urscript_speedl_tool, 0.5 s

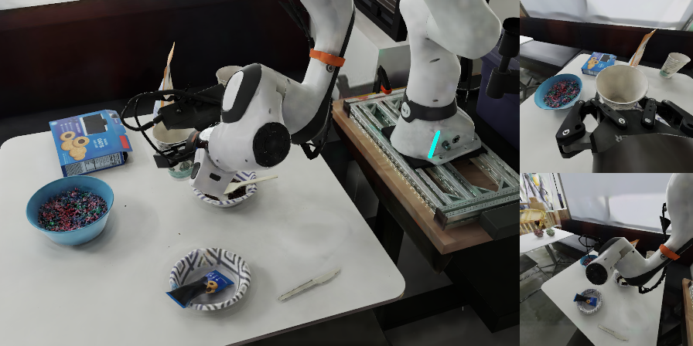R -166 689 907, -56 52 65, 77 2 64, 81. Camera 852, 1 64 77, 100 -1 0

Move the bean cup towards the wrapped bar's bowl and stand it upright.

speedl(in_tool([-0.128, -0.081, 0.020, -0.01, 0.00, -0.01]), a=5)
rq_move(23)
